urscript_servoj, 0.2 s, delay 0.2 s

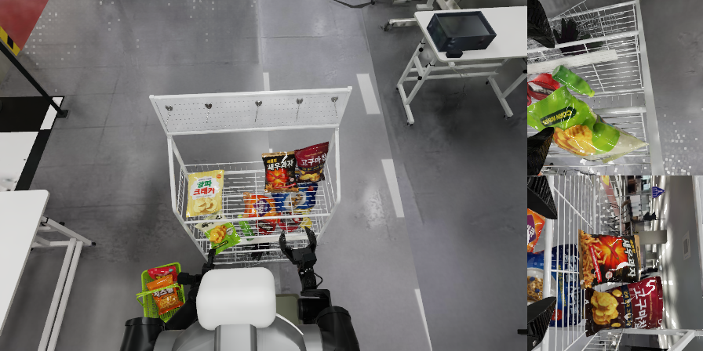R joints 22 0 0 -98 -4 -14 10, 447 -202 61, 99 15 -8, 14 -99 -6, 94. L joints -5 15 -38 -55 122 -15 -4, 396 177 -245, 71 -9 -70, 69 -9 72, 94. Camera 38 -48 1269, 48 -2 -88, -4 -100 1
servoj([0.3806, -0.0028, 0.0002, -1.7129, -0.0664, -0.2429, 0.1732]) # right
rq_move(0) # right
servoj([-0.0850, 0.2592, -0.6611, -0.9619, 2.1307, -0.2694, -0.0689]) # left
rq_move(0) # left

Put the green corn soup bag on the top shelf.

servoj([-0.1267, 0.2197, -0.6660, -0.8766, 2.1334, -0.2501, -0.1105]) # left
